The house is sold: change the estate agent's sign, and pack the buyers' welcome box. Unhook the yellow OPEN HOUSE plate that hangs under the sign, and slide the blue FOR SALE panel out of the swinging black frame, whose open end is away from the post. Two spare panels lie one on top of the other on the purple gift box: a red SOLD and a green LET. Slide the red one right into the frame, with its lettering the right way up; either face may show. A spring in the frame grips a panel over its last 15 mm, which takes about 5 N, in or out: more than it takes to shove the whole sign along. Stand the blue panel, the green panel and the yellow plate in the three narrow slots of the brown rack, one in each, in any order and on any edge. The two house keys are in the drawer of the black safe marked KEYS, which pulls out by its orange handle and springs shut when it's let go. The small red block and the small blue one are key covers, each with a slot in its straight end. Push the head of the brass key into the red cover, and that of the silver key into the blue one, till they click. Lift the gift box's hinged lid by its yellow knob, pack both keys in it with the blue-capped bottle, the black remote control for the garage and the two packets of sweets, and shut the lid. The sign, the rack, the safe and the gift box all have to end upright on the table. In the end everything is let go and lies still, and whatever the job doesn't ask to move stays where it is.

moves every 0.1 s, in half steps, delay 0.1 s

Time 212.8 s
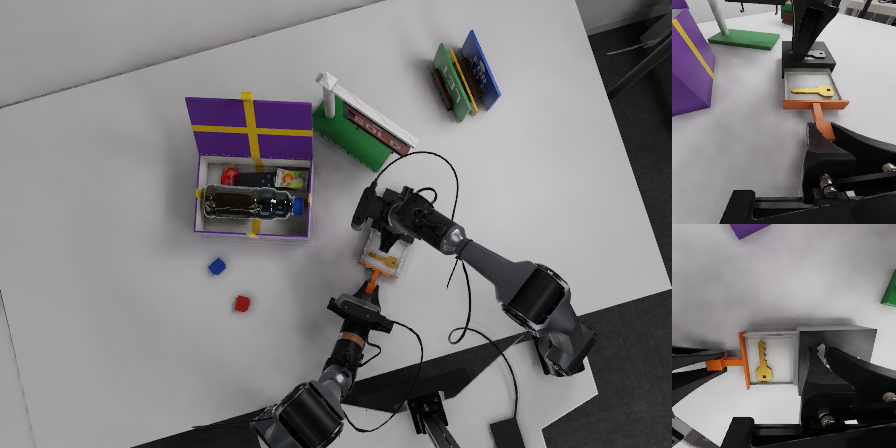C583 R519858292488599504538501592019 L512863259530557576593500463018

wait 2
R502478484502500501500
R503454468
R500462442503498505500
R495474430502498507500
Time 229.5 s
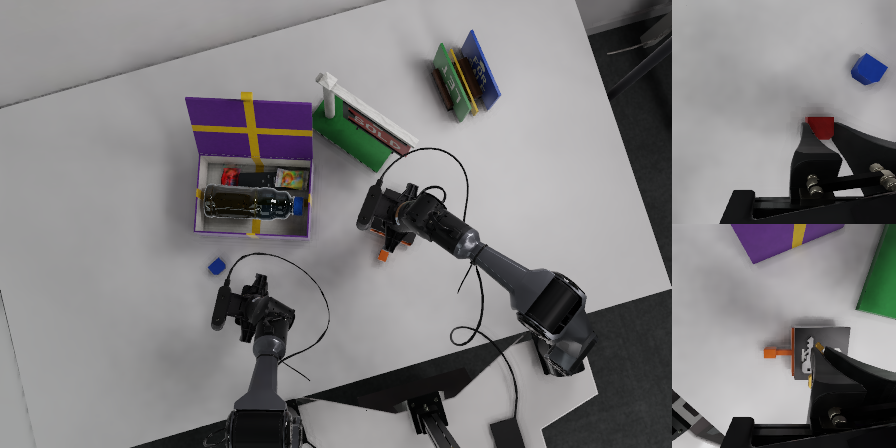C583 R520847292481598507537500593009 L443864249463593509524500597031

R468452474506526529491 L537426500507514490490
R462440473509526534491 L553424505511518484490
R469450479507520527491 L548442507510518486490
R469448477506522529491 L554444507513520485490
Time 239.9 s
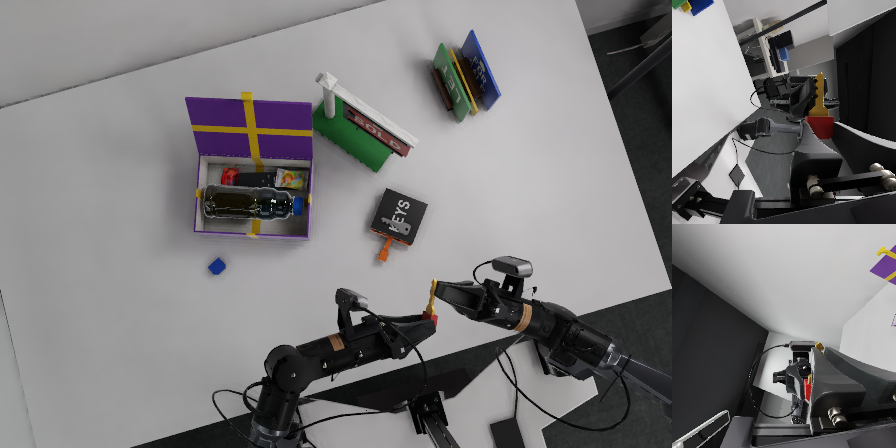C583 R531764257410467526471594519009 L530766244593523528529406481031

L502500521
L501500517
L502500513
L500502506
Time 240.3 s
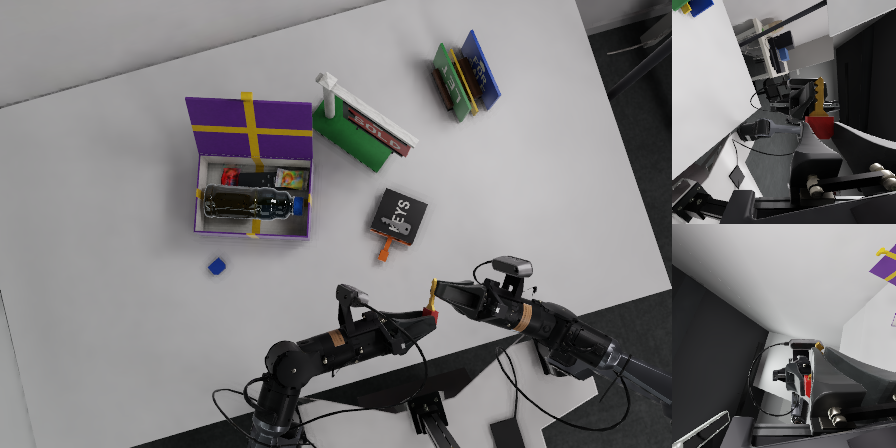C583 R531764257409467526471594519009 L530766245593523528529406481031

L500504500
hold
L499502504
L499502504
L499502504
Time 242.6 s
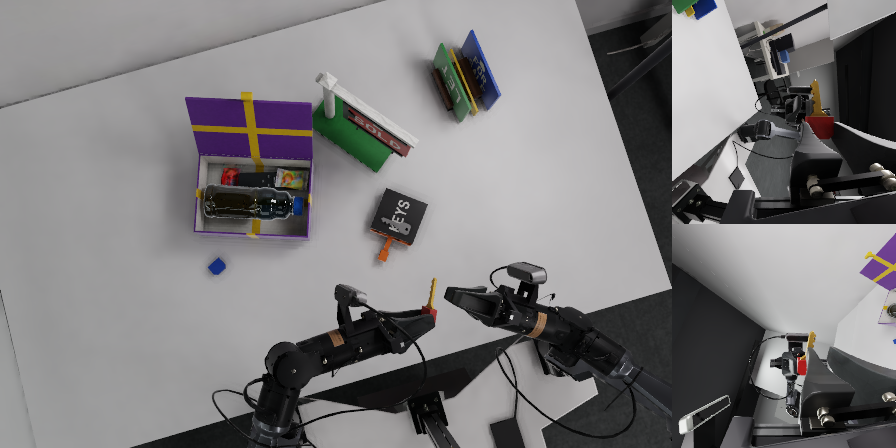C583 R537770254407472525478595523020 L529767247591525532532406484031

R476550504513506470500 L470538556481478517490
R471556506514506466500 L463542564480476519490
R474548505513506470500 L468536555483478516490
R473548509513506468500 L465538559481476515490
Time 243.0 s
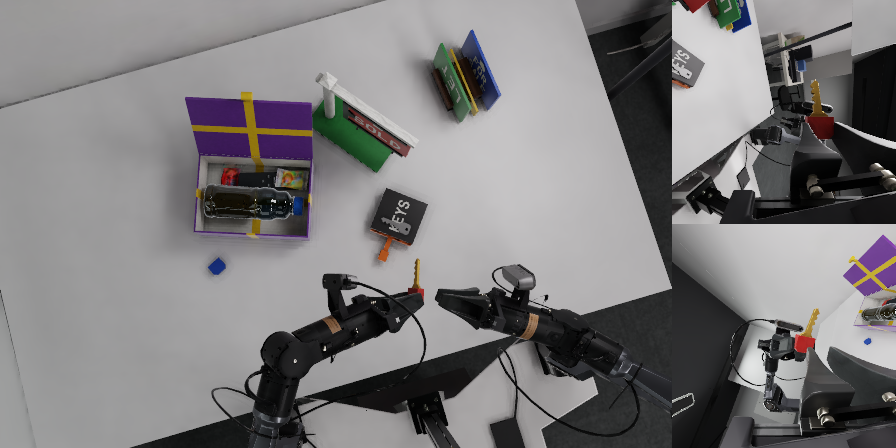C583 R534778254404486525494595530019 L524774256584538538542409498031

R471548508514506466500 L461542564479472517490
R475540507510504472500 L466534555484476514490
R474544509513504470500 L460538559484474514490
R474548511514504466500 L455540564481472515490
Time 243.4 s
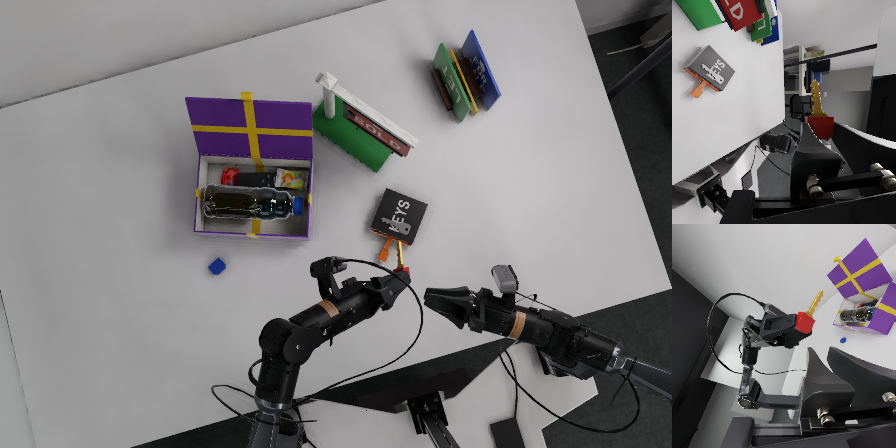C583 R530785254404499527509592537020 L519780263576548543548413513031

R479540509513502470500 L461532556484474512490
R479544509513502468500 L456536558484472514490
R477548508514502466500 L453542562481470515490
R481540509513502470500 L460534553484474512490
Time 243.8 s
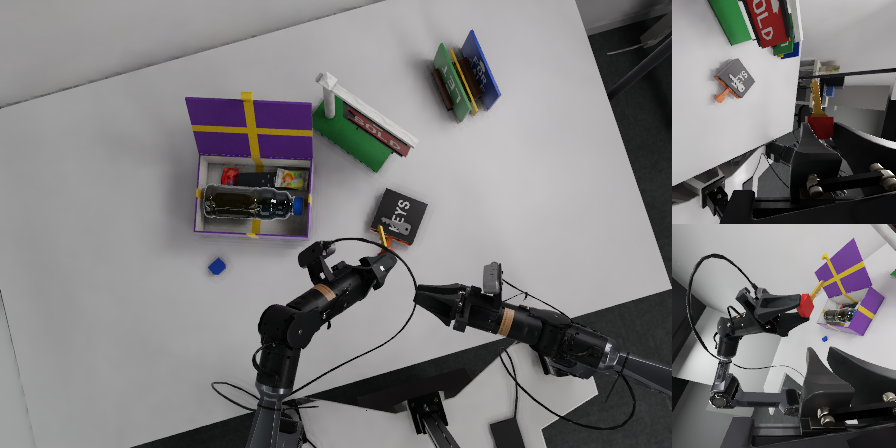C583 R526792255405514528526586544019 L514786271566559547552419528031

R483544510513500468500 L455538556484472512490
R483548510514500465500 L451542561484468514490
R485540508511498470500 L458534553486472513490
R487542511511498468500 L453538555486470513490
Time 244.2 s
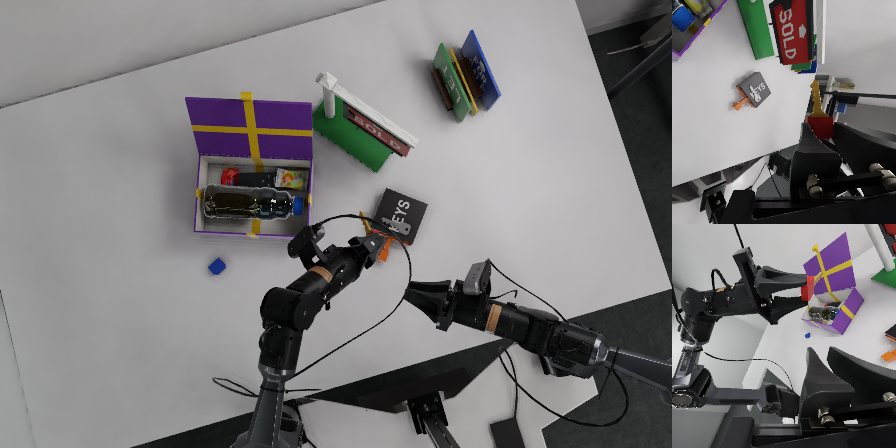C583 R523800257409529529540577549020 L508793279555568549552427544031

R486548513512498464500 L450542559484468514490
R488536511513496470500 L457534550487472511490
R490540514513494468500 L452540551486470513490
R491544516514492465500 L449544554485468515490
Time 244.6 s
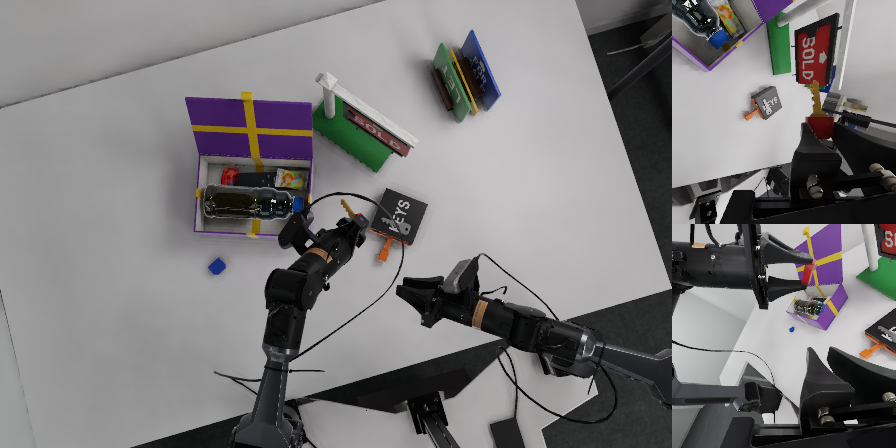C583 R521807259414542530551566555020 L502800286543575550549434557031

R492538512509494469500 L453538547488472513490
R494540513507492469500 L451544548486470513490
R495544519507490467500 L448548550485468515490
R496538520509490469500 L453542543486472513490
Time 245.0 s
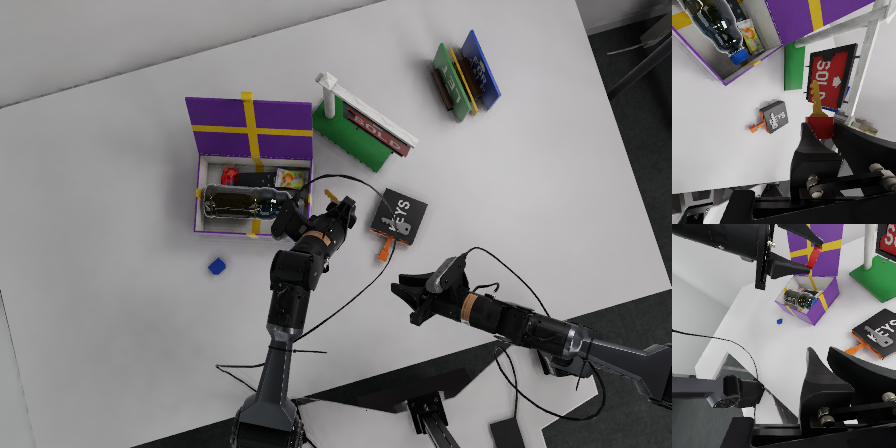C583 R520813260421555528559553561020 L496807294531581549544442568031

R498540520507490469500 L449548542485470515490
R499540525507490467500 L446552543485468515490
R500536523506490471500 L452544536488472513490
R501538525504488470500 L448550537487470515490
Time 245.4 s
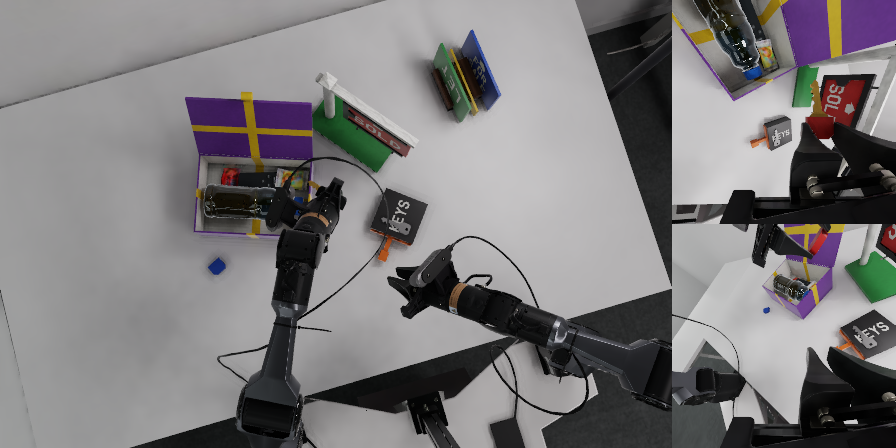C583 R519820264430567526563539567020 L490815301518587546536450579031

R503542528505486468500 L443552538487468517490
R501536525504488472500 L449546533489470516490
R504538528504486470500 L445550532489468518490
R507540533503484468500 L443554534488466520490
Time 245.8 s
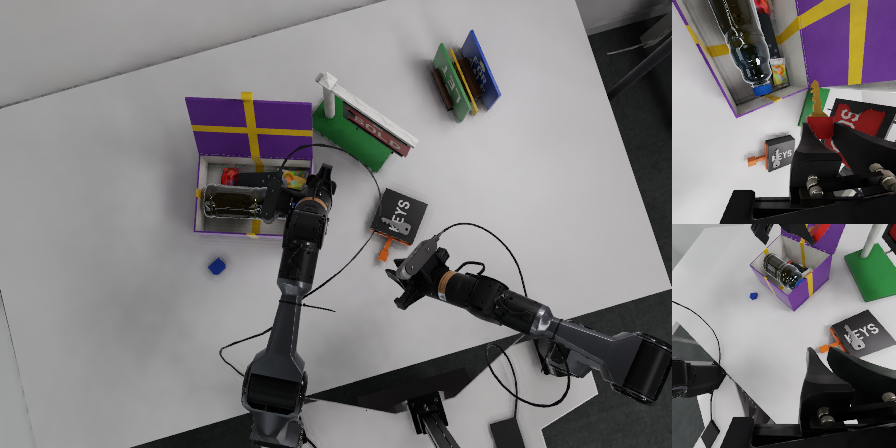C583 R519826268440576524563527573020 L483824306505590543528458586031

R506534531502486471500 L446548528489470516490
R510536532500484471500 L447554526489470518490
R510538536500484471500 L445558526489470518490
R511536534499484473500 L447554525491472518490
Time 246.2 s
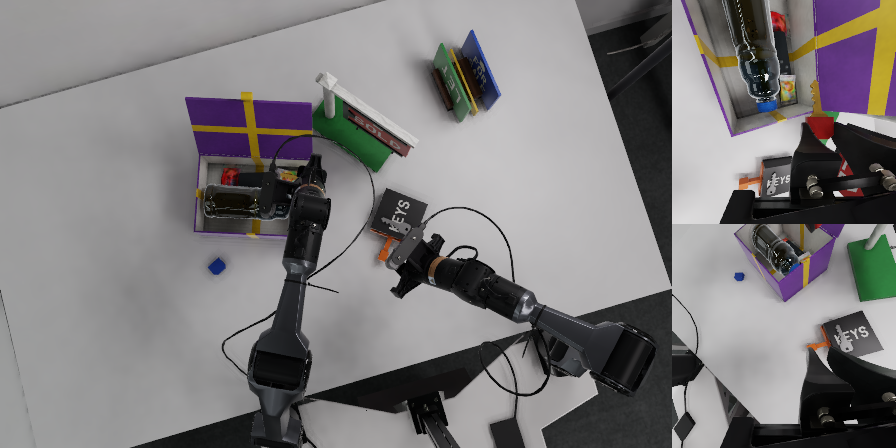C583 R520832274451585520559516579020 L477833311491593537518465592031

R514540539498480470500 L457564519487480515490
R517544544497478468500 L465572515485488510490
R515536535497482474500 L473558509488492507490
R519538535497482474500 L476552506492494506490
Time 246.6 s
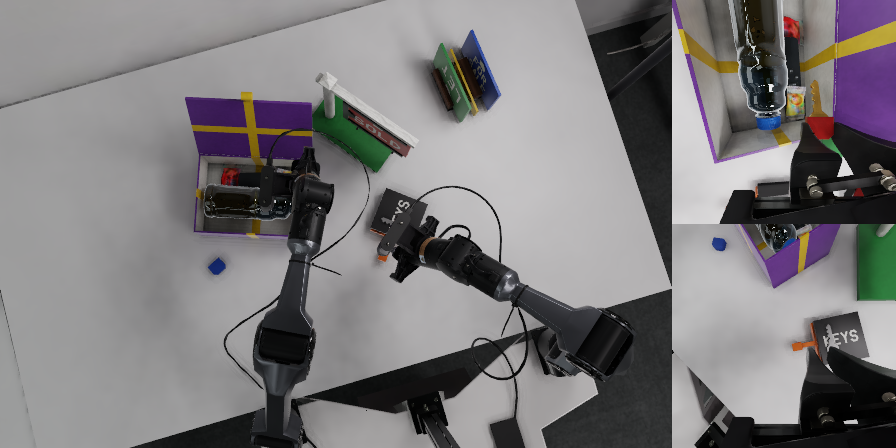C583 R522839280463592515552507585020 L473845314485594529512473595031

R521536537497482474500 L480542505496496505490
R521536537497482474500 L481536507
R518534530498486479500 L484526506
R514530523498488485500 L484514504
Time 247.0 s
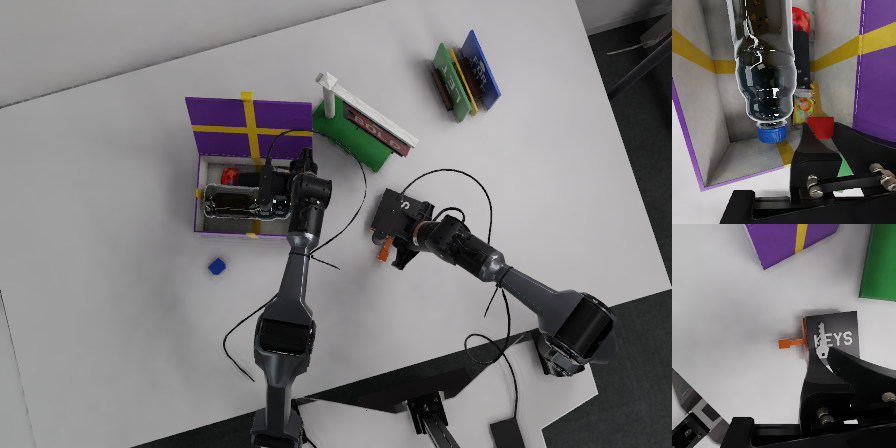C583 R524845286473596510544503590020 L472850314484595527512475596031

R512526518497492489500 L485506502
R509522513499494489500 L485502502
R509518511498496491500 L485502502
R509516511498496491500 L487502501
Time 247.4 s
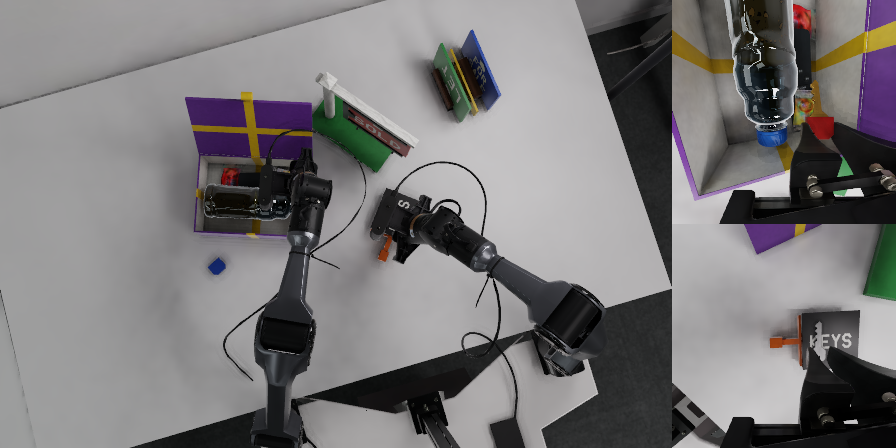C583 R524849288477597509540501592020 L472851315483595527512475596031

R507516510498496491500 L492502500
R509516513498496491500 L496502501
R507512510498498493500
R509506507
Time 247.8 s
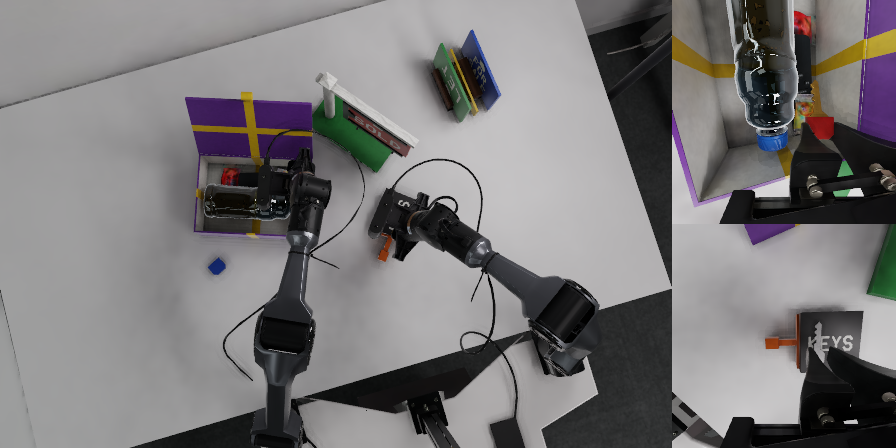C583 R524851289480598507538501593020 L471851315482595527512475596031

R507502504
R508500502
R508500502
R508500502
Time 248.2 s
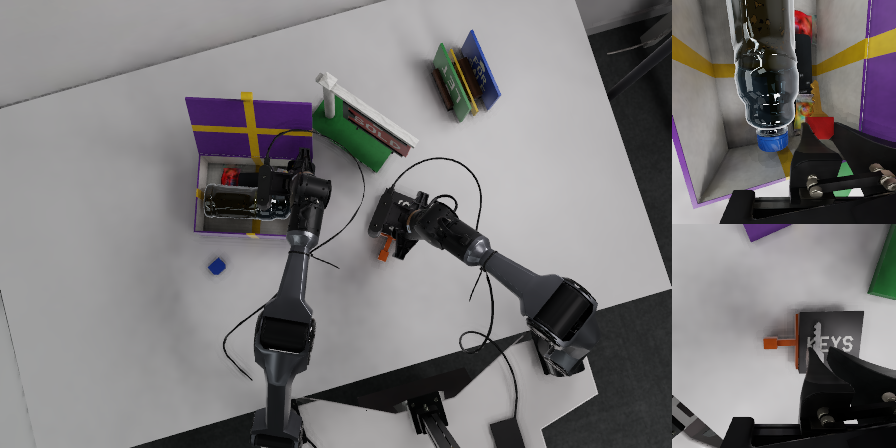C583 R525852289480598507538501593020 L471851315482595527512475596031

R506500502
hold
hold
hold
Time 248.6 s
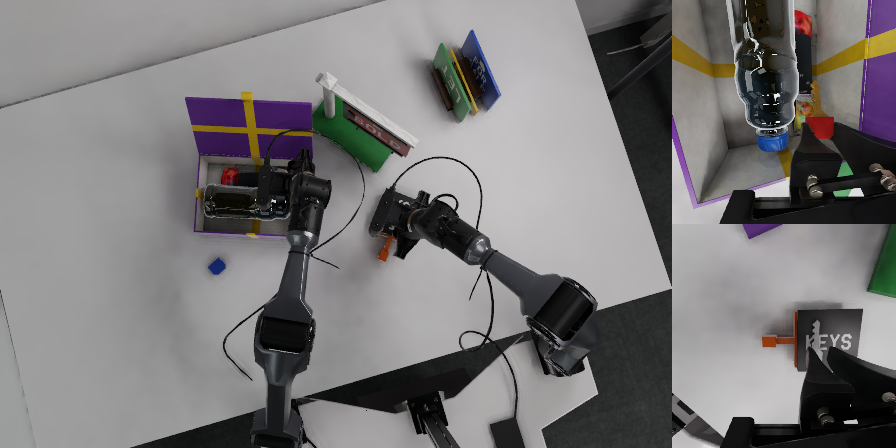C583 R525851289481598507538501593020 L471851315482595527512475596031

hold
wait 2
R481510509 L500500500500500500514
R463520519 L500502500500500500507
R462526516502502501500 L502472494
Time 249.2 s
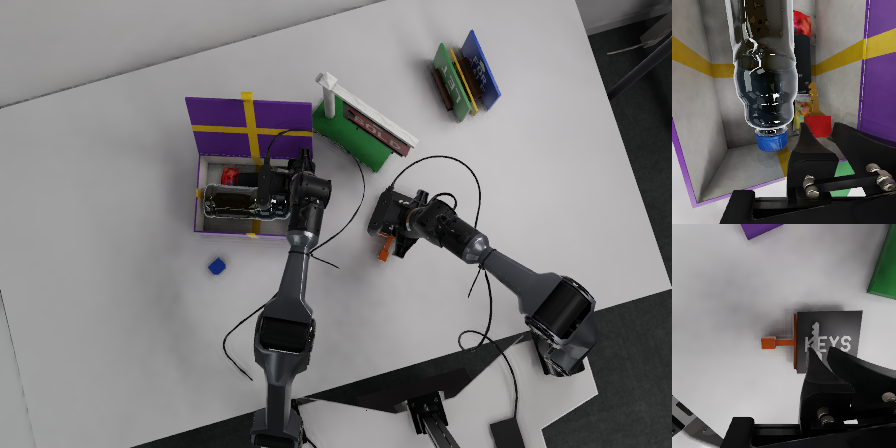C583 R523853291481598507538501593020 L471851315482594527512475596040

R471526506 L505442491504500499500
R481518501 L503446490
R485514502 L495434480510504503500
R487514502 L493426473514510508500
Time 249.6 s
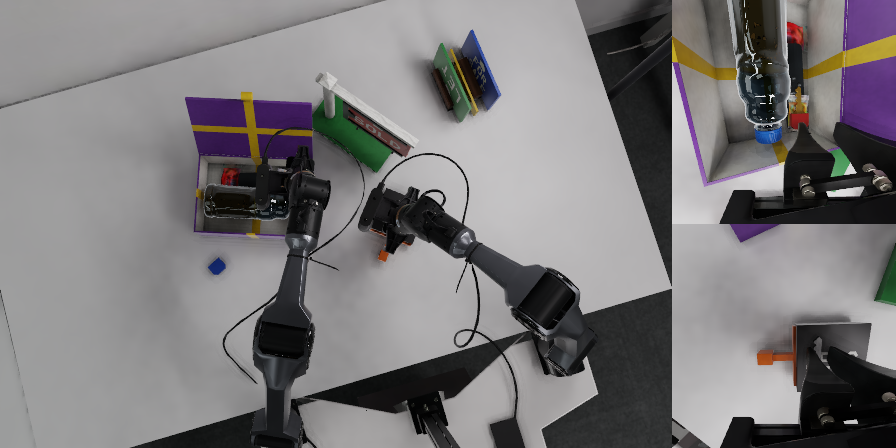C583 R521857292483598507538501592020 L470843315482593531511471595038

R487510501 L493442475510510507500
R490506499501500502492 L481456465510520515500
R490506497501500502492 L466470451509528521500
R492506498501500502495 L470484458505524518500
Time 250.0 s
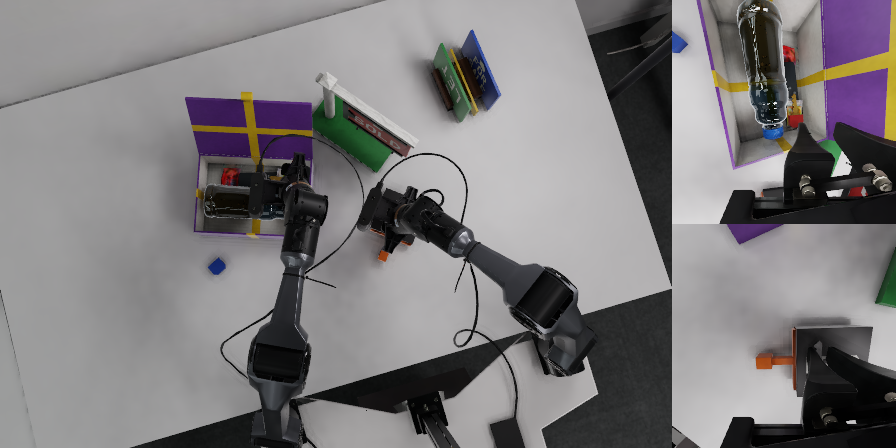C583 R520858293482598507538500592013 L467835308478590537521467592038

R494506498499500502487 L465486455505522518510
R494506498499500502487 L457490446505522520510
R496506499500500500491 L452492441502522521505
R496494499500500500491 L449494438502522521500
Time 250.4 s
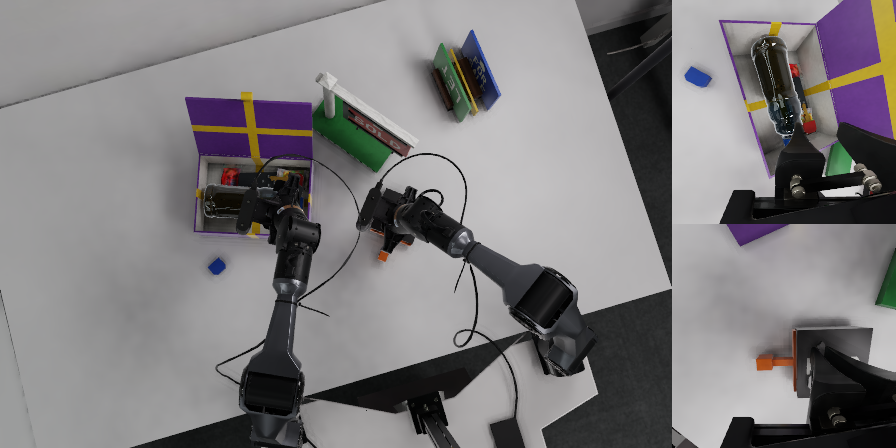C583 R520857293482598508538500592009 L460833300474587542535468588047

R496482499500500500491 L448500435501520519500
R499472498 L450504434501520519500
R501462496 L450510434499520518500
R503454497 L450516436499520518500
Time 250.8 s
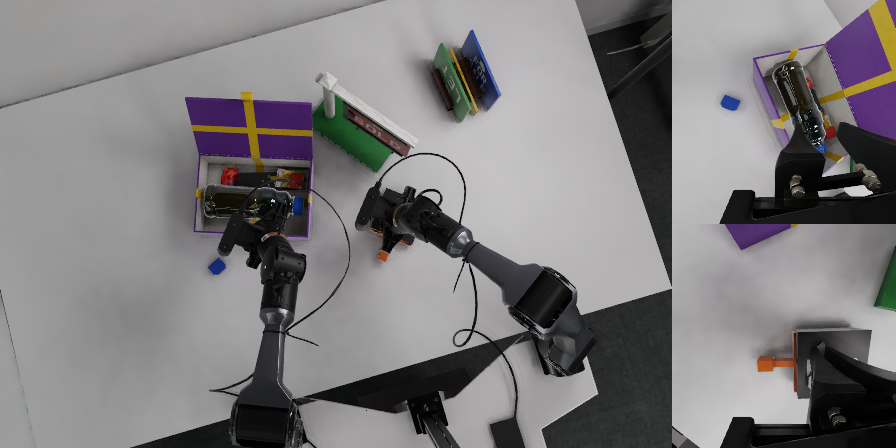C583 R519857293482598507539501592009 L452833289470584545546472584047

R501448498 L452520436497518518500
R501456498 L453528439495518517500
R502466499 L453534439493518517500
R502474499 L454538441491518516500
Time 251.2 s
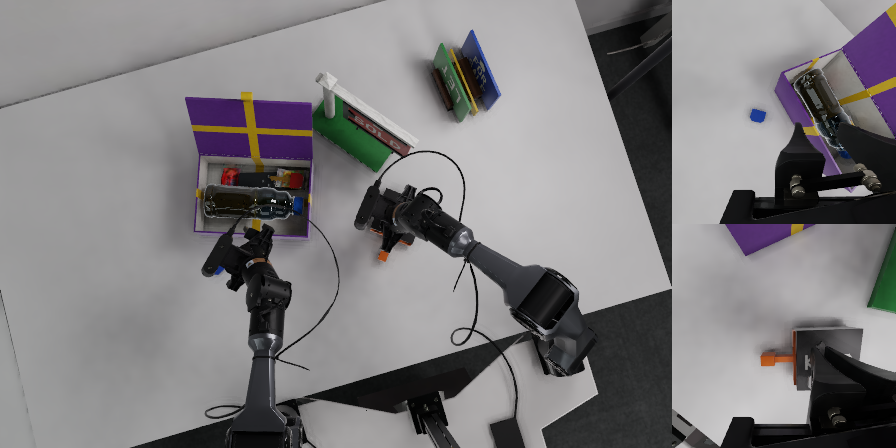C583 R519853293482598507539501592009 L443837278466582545556479580047

R502476499 L459548447487518515500
R502476499 L461556454486518513500
R502476499 L468556460487518511500
R500480500 L479542471490514507500
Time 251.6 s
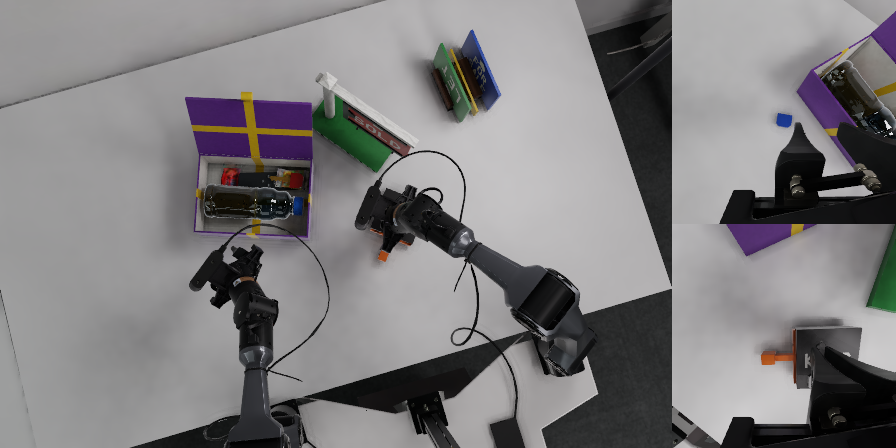C583 R519852292482598507539501592009 L436845270463583542563489577047

R500488500 L487542482488514505500
R500494500 L489544487487514502500
L493546490487512501500
L495542488489510501500
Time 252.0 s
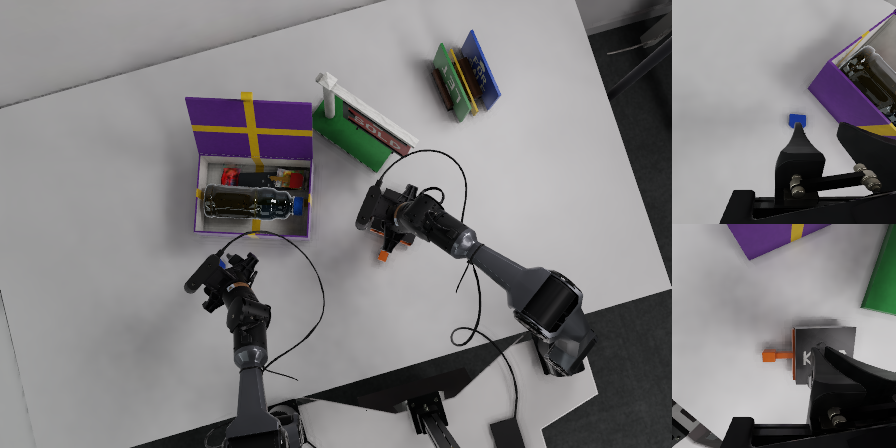C583 R519850292482598507538500592009 L433849268464584541568493573047

L497536489491508502500
L499530489491508502500
L498528491492508500500
L498528491492506500500
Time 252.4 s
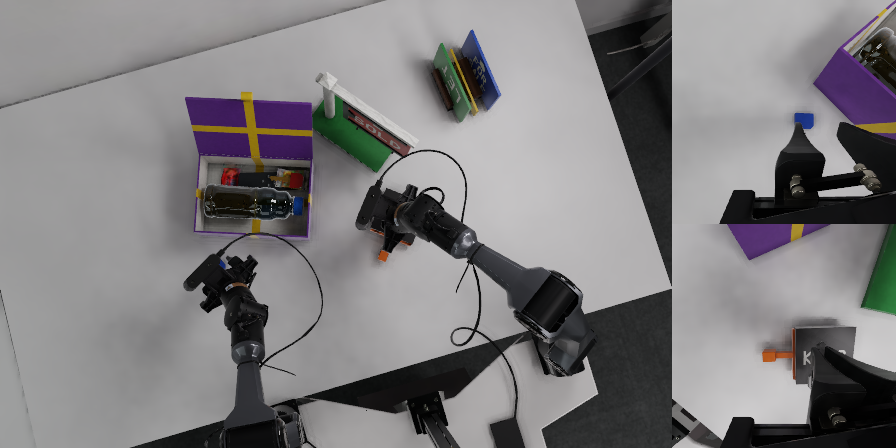C583 R519850292482598507538500592009 L432854267464585539571497571047

L499528489492506500500
L501526490492506500500
L503520490494504498500
L504516493
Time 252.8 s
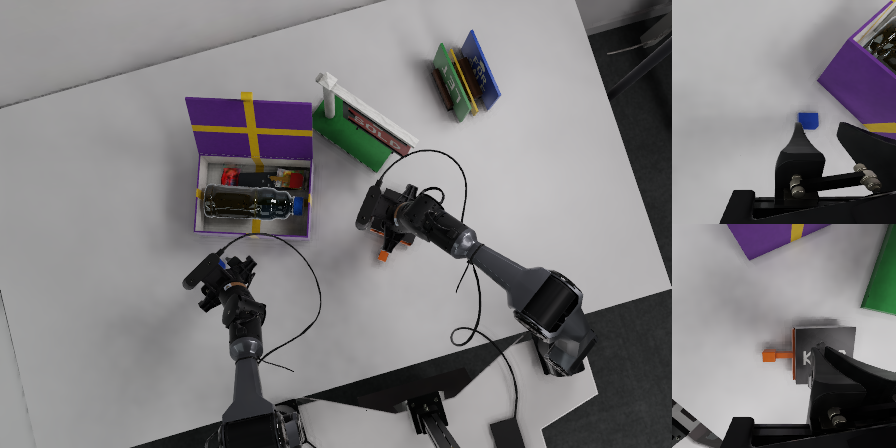C583 R519850292482598507538500592009 L431856267465586537572499569047

L505514491
L505512491
L505512491
L504512493
